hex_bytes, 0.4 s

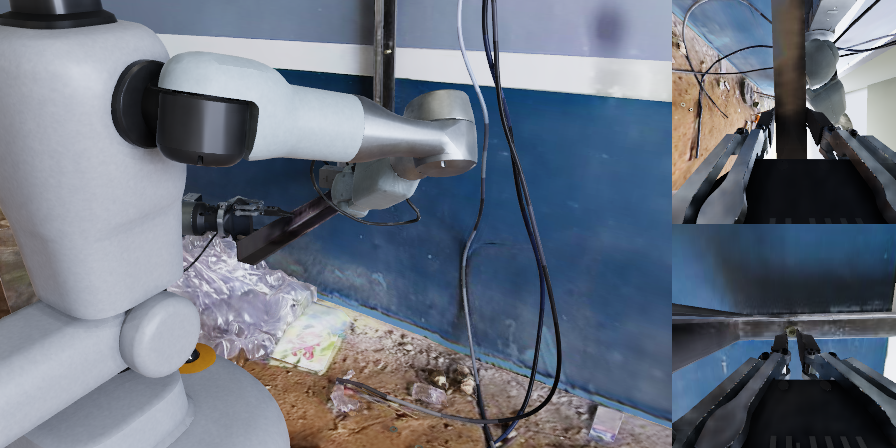R 112 451 1393, 25 1 97, 0 -100 1, 12. L -90 502 1070, 99 0 -14, 0 -100 0, 39. Camera 955, 0 42 91, 100 0 0

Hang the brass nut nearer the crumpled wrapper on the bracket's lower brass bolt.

7EA7F5849800800800FF1800800800800800800B3F
